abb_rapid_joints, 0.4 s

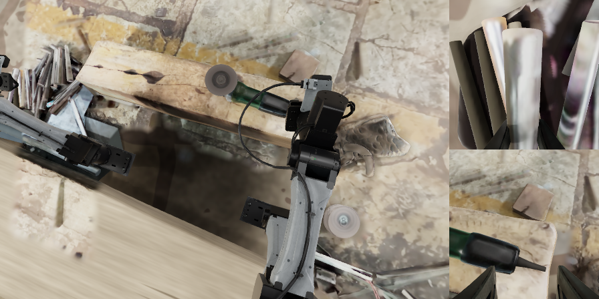R joints 4 65 56 -38 -7 -8, 322 -263 209, 67 18 -72, 26 -96 0, 45. L joints 78 147 111 -40 7 61, 129 830 -56, 17 22 -96, 29 -94 -16, 20. Camera 93 -202 872, 7 14 -99, 34 -93 -10
T_ROB_R: MoveAbsJ [4.4,65.3,55.9,-37.7,-7.4,-7.9], vmax, fine, tool0;
T_ROB_R: g_MoveTo 44.6;
T_ROB_L: MoveAbsJ [78.2,146.6,111.3,-40.2,6.9,61.0], vmax, fine, tool0;
T_ROB_L: g_MoveTo 19.8;

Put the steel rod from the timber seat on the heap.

T_ROB_R: g_MoveTo 43.6;
T_ROB_L: MoveAbsJ [78.4,147.9,113.8,-37.8,8.8,59.1], vmax, fine, tool0;
T_ROB_L: g_MoveTo 0.0;
